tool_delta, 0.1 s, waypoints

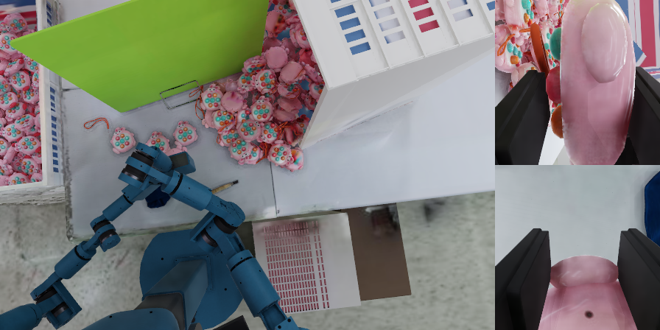R -234 1048 83, 5 99 -13, -96 1 -29, 31. L -275 1057 115, 76 0 64, 3 -100 -4, 33. Camera 1206, 0 99 11, 100 0 0

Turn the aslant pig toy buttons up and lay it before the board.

R500500500500500499515 L500500500500500499467
